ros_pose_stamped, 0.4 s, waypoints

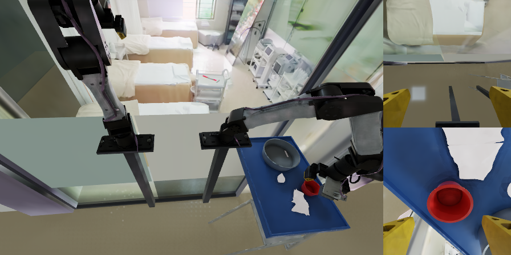R -170 -600 82, 0 0 -100, 56 83 0, 83. L 278 247 500, 47 -1 -88, 2 -100 3, 94. Camera -406 4 732, 67 -10 -74, -9 -99 5
right_pose: {position: {x: -0.1703, y: -0.6000, z: 0.0821}, orientation: {x: 0.293, y: 0.956, z: 0.002, w: 0.001}}
right_gripper: {position: 0.0827}
left_pose: {position: {x: 0.2783, y: 0.2467, z: 0.4996}, orientation: {x: 0.971, y: 0.015, z: 0.240, w: 0.011}}
left_gripper: {position: 0.0944}

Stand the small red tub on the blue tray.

right_pose: {position: {x: -0.1670, y: -0.5971, z: 0.0302}, orientation: {x: 0.292, y: 0.956, z: 0.005, w: 0.003}}
right_gripper: {position: 0.0838}
left_pose: {position: {x: 0.2783, y: 0.2467, z: 0.4997}, orientation: {x: 0.971, y: 0.015, z: 0.240, w: 0.011}}
